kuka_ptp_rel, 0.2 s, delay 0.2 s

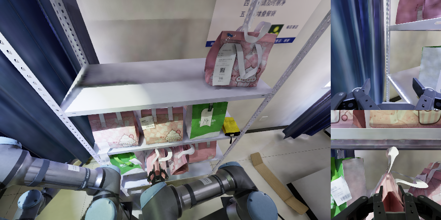R joints 17 -166 -105 92 -12 -1, 279 117 230, 100 9 0, 9 -100 0, 35. L joints 8 -125 -128 -84 28 160, 327 657 248, 93 -31 -18, -31 -95 0, 88. Camera -69 79 1140, 69 -3 -72, -4 -100 1

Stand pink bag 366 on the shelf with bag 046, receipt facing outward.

R: PTP_REL {A1 7.00, A2 -0.07, A3 -2.21, A4 2.31, A5 -4.01, A6 0.04}
R: GRIP(0.0)
L: PTP_REL {A1 0.57, A2 0.17, A3 -0.54, A4 0.33, A5 -0.10, A6 0.03}
